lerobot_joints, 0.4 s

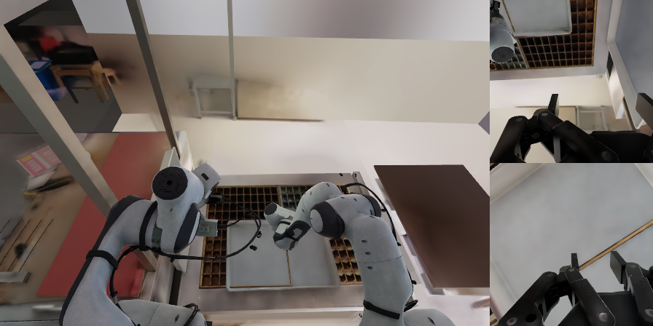R joints 16 63 7 -102 -47 142 -2, 483 -148 -212, -8 -40 -91, -89 44 -11, 42. L joints -6 -62 -7 -160 -2 127 -13, 350 237 390, 47 0 -88, -1 100 0, 88. Camera -98 80 1067, 68 3 -74, 4 -100 0
{"right_j1.pos": 15.6, "right_j2.pos": 62.8, "right_j3.pos": 7.4, "right_j4.pos": -101.6, "right_j5.pos": -47.1, "right_j6.pos": 141.7, "right_j7.pos": -2.1, "right_grip.pos": 48, "left_j1.pos": -5.7, "left_j2.pos": -61.8, "left_j3.pos": -7.4, "left_j4.pos": -160.4, "left_j5.pos": -2.0, "left_j6.pos": 126.9, "left_j7.pos": -12.9, "left_grip.pos": 100}

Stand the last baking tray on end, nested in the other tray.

{"right_j1.pos": 17.4, "right_j2.pos": 63.6, "right_j3.pos": 9.4, "right_j4.pos": -99.1, "right_j5.pos": -42.9, "right_j6.pos": 141.0, "right_j7.pos": 4.1, "right_grip.pos": 48, "left_j1.pos": -5.7, "left_j2.pos": -61.8, "left_j3.pos": -7.4, "left_j4.pos": -160.4, "left_j5.pos": -2.0, "left_j6.pos": 126.9, "left_j7.pos": -12.9, "left_grip.pos": 100}
